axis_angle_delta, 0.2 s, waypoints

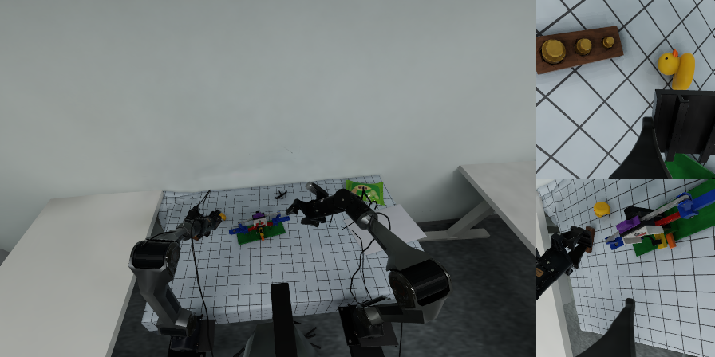R 304 -97 293, 26 60 -76, -17 -75 -64, 72. L 404 263 111, 56 -4 -83, 62 -64 45, 55. Camera -113 7 984, 66 -1 -75, -5 -100 -3

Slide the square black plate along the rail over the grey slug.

right position: -0.3 1.4 0.8; rotation: 0.87 0.47 -0.12 12.0; gripper: 7.4
left position: 1.1 -2.7 2.8; rotation: 0.16 -0.72 -0.68 13.3; gripper: 1.4
